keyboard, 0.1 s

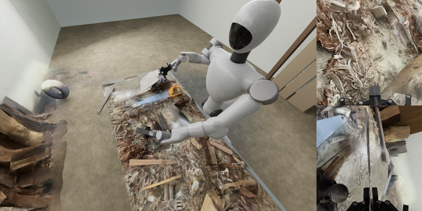R 18 739 980, -82 43 -37, -52 -83 20, 4. L -112 928 476, -60 66 46, 17 -45 87, 0. Camera 954, 0 78 63, 100 -1 0

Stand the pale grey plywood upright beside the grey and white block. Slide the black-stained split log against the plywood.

R> a4 r3 s12 i2 q1 l2 x4 L> d2 f1 w1
